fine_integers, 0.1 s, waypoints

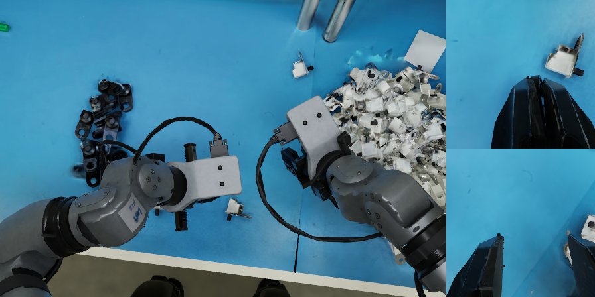R 338 -94 68, 42 34 -84, 61 -79 -1, 42. L 261 14 52, 14 -53 -84, -96 -26 1, 6. Camera 173 -9 837, 18 3 -98, 15 -99 0
33810,-9387,6820,-26928,-9099,-7838,4219,26063,1395,5167,21589,-16406,6359,571

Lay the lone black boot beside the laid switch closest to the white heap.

41027,-10347,4820,-26964,-5995,-10902,4211,21771,-3784,3667,21723,-16464,6175,0
